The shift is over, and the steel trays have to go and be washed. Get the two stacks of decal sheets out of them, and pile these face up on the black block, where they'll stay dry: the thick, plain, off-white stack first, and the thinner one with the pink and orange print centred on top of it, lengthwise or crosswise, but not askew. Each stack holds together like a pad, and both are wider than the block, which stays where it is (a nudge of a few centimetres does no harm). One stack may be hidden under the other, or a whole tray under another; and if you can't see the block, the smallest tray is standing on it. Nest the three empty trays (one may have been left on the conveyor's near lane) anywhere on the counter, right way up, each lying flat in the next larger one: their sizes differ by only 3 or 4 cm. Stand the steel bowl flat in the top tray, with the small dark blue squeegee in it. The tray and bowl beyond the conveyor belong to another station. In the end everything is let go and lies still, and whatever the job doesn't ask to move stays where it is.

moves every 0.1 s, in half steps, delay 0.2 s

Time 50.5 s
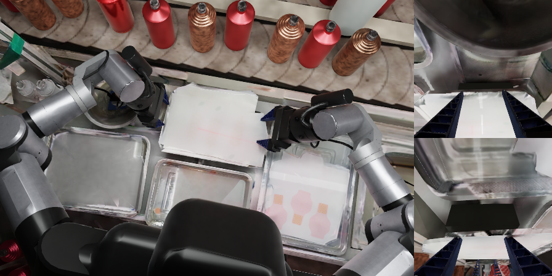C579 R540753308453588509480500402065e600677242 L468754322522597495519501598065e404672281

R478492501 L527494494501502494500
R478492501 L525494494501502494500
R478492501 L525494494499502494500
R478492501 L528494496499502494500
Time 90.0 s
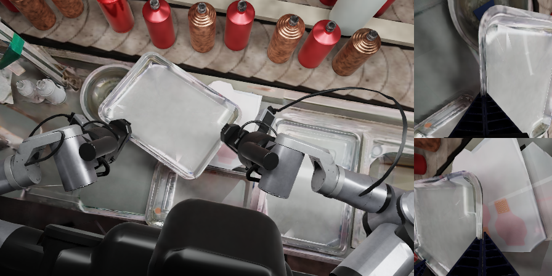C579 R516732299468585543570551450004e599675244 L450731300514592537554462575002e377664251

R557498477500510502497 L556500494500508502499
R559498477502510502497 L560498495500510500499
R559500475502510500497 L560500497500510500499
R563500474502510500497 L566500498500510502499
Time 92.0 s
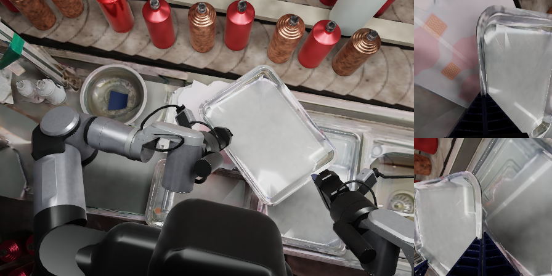C579 R575733273487581557548555432004e612622202 L513733297527590534576458549002e429679288

R540508468500510500497 L549506492500512500499e540486510
R539508466500512500497 L551506492502512500499e540484510
R539510464500512500497 L553508490502512500499
R540512459500512500497 L555510488502514500499
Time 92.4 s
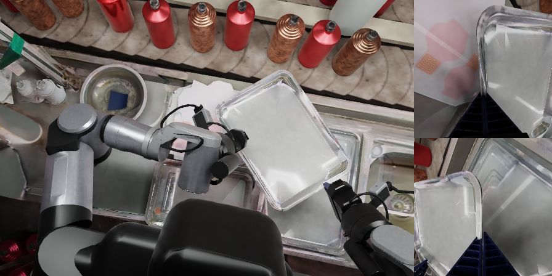C579 R584734266493581559542556428004e610618197 L524734296531589533580457542002e438679289

R538514456500514498497 L554510486502514498499
R535516452500516498497 L554512484502516498499
R532520443500518500497 L553518478502518500499
R528526435500520500497 L554520471502518500499
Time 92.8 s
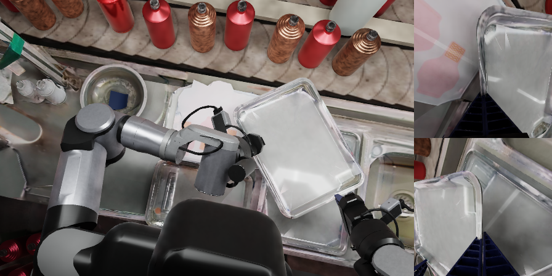C579 R592737257500580560535556425004e609618193 L535737293535589531584456532002e446679289

R514518459500512500497 L531512481500512500499
R504520459500512500497 L523516480500512498499
R502526445500516500497 L528524473500518498499
R499528441498516500497 L526526470500516500499
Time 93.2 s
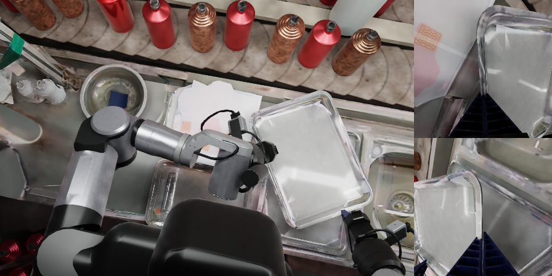C579 R595741248507579561528557423004e610621192 L542740289538588528586455523002e451680288

R492528445498518500497 L518526473500516500499
R483532440498520502497e521550517 L516530473500520500499
R475534441498520502497 L510532474498520500499
R472532450498518502497 L507530481498518500499
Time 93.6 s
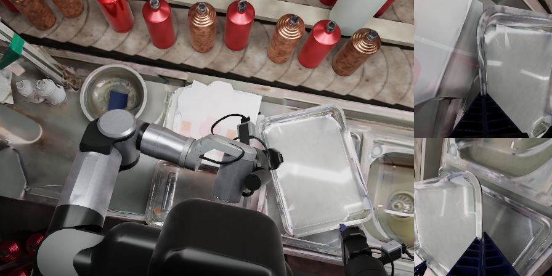C579 R594746238514579560519557420004e613627194 L546745285541588524588455513002e453682287

R470530460498518502497 L506528489496520501499
R469530466496520503497 L509528495496520501499
R464532475497524505497 L511530506498522502499
R461532482497524505497e498576476 L514532512496524503499
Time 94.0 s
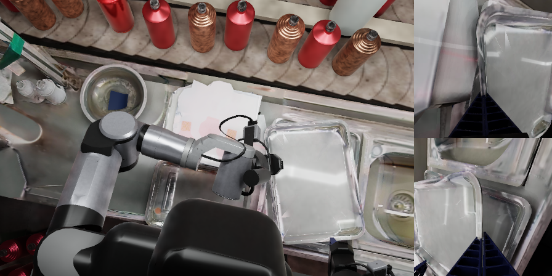C579 R588752230521579557507557418004e616641194 L547752283544588517590455501002e453683286

R472520492497516505497e496546472 L510520511496514503499
R480516499497514507497 L510514513497510505499
R480518501497512507497 L512516514497514505499
R482514503499510506497 L512514512497510505499
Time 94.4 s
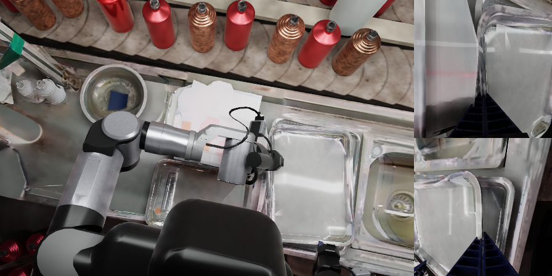C579 R583758228526582551494554416004e616652192 L549757286543590510590458490002e455682286

R486512504497508507497 L510510511497506505499e525484502
R489512506497506507497 L507508509497506505499e525482502
R491510505499504506497 L507508507499506504499
R492510503499504506497 L507506503499504504499
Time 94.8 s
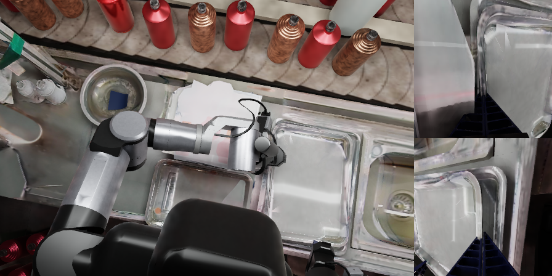C579 R580761229526584548487552416004e616656192 L550760288540592505591462485002e459680286

R492510501497504509497 L504510499495502507499
R492510503496502511498 L500512500495502509499
R494510503495500509498 L500512498496502511498
R496508503497500507498 L500508498495502509498
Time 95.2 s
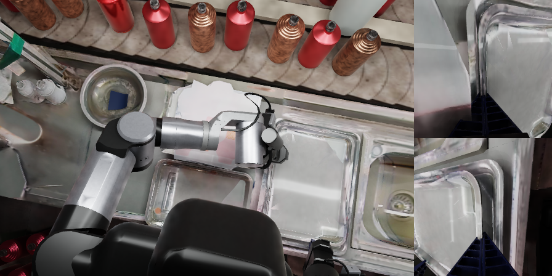C579 R579763229522586546482550415003e616656193 L552762290536593503592465483003e463679285

R496504503 L499504496
L499502494
L499500494
L499500494
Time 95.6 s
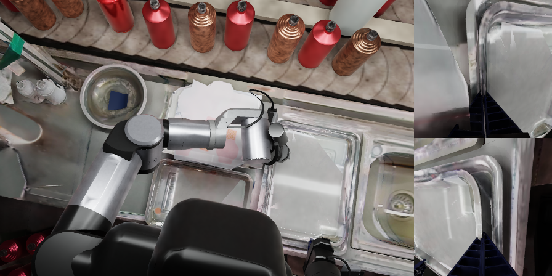C579 R579764229520587545481548415002e616655194 L552763290533594501593468483004e467678284

L499500494
L499500494
L499500492
L499502494
L499502494
R499500496 L498502490
R499500494 L498502488
R499502494500500500514 L498504490500500500514
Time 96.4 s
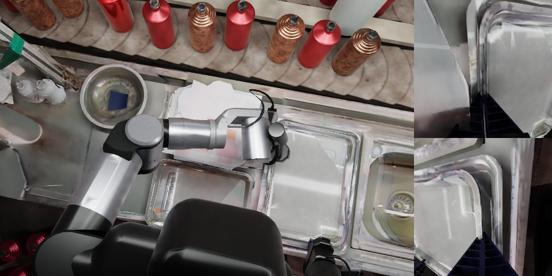C579 R579764229520587545480548415002e616655194 L552763290533595501593468483004e467678284

R500502498500500500512 L501504492500500500510
R500502498500500500508 L501502496500500498506
R501502496
R514486486 L492474499e488478516
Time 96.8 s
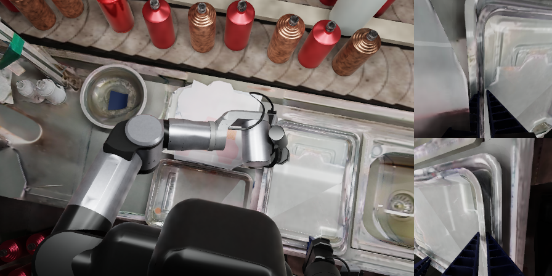C579 R578764229520587545480549415013e616654194 L552763288533595501593468483014e466678284

R525470476 L481448497500502500500e478464526
R535470478 L483438482504510499500
R538478486 L490440463504514499500
R535482491 L494448460504514499500
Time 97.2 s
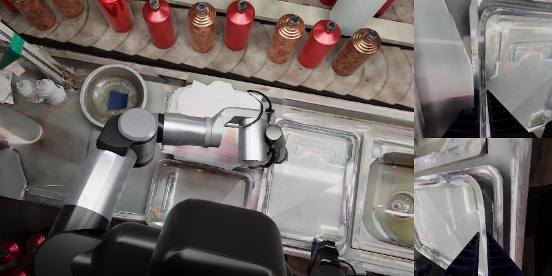C579 R582759227519587546480549415013e616647194 L548755287532595500593469482014e463674287

R549482501 L484456464504518499507
R562480511 L472462464504522501507
R556484512 L477470471504518501500
R555486516500500498517 L472480474506520499500
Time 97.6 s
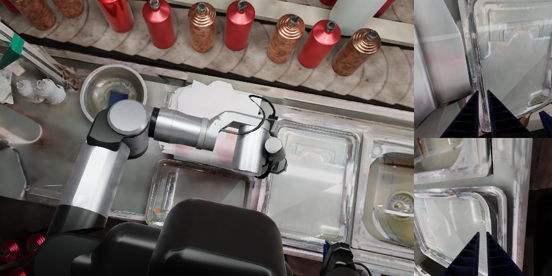C579 R591755228519587545479548415013e615635195 L544746279531595499590470469020e459669290

R562486521500500498517 L457488472506526501500
R555486518499500496510 L462494479506522501500
R552488522 L460496480506524501500
R557488532 L450496479506528501500
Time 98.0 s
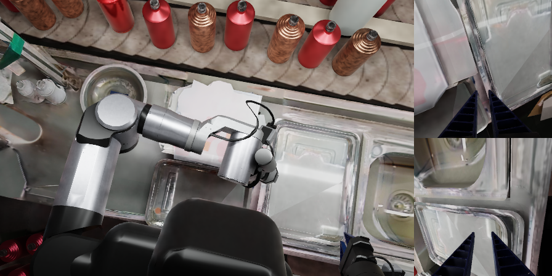C579 R603752233519587545480548415030e613625196 L536743273530595498584473453020e453666292

R553488528 L459498482504522501500
R551488529 L459500482506522501500
R556488534 L449502482506528501500
R551488531 L457504486504524501500
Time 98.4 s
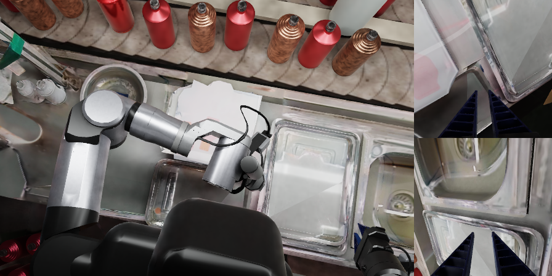C579 R612749240519587545480548415030e611621197 L527743270528596497574476437020e448664294

R549490531 L457506486504522501540
R556490536 L449506484506528501540
R552488533 L458504488506522501531
R551488531 L458506490504522501512
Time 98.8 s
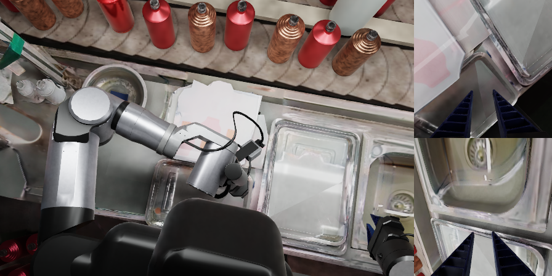C579 R621747247519587545480548415030e611620197 L517744268526596496561480424058e441662294

R558488536 L450510491506528501500
R552488533e502510490 L458510492504522501500
R526494512e502508488 L452510489504526501500
R508500499 L438512493506532501500
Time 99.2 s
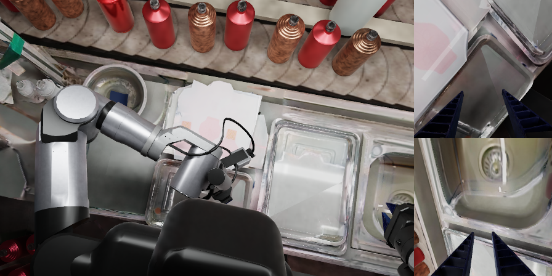C579 R630744254520587545481549415030e611620196 L507746267524597496547485413065e434661295

R503504495 L459510494504518501500
R503504495 L460510492504518499500e467504493
R505502493 L444514490506530501500
R505502493 L454512491502520502500
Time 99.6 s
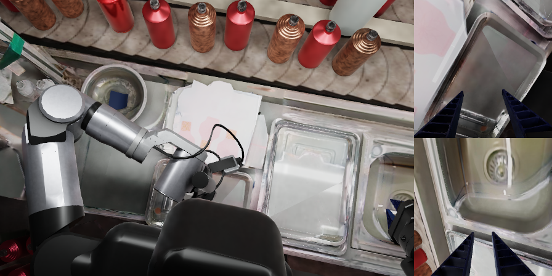C579 R630745254519587545480549415030e611621196 L497748266522597496530490405065e427660294

R505502493 L458512490504520499500
R505502495 L442516493506528501500
R505502495 L450514487503522504500
R505502493e500504488 L452514491504518501500
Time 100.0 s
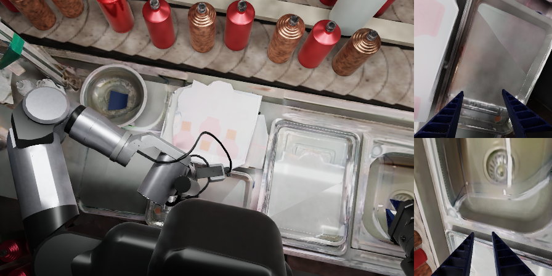C579 R630745254519587545480549415030e611621195 L486751265520598496513494401065e419659292

R505502493e500506488 L446516490504522499500
R503502495 L441518485502522502500
R503502495 L470510490502512500500
R503502493 L476508491500508500500
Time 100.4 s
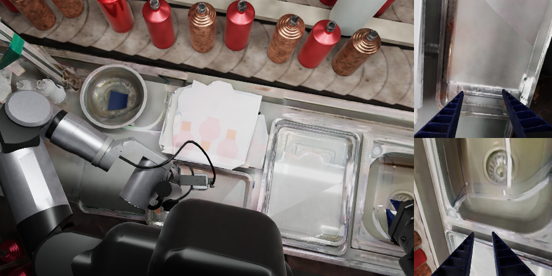C579 R630745254520587545480549415030e611622194 L476754264518598497499497400065e412658289

R505502493 L473508494502512500500
R505502493 L471510492502510500500e469508482
R503502493 L478508491500508500500e471512482
R503502493 L483506493500506500500
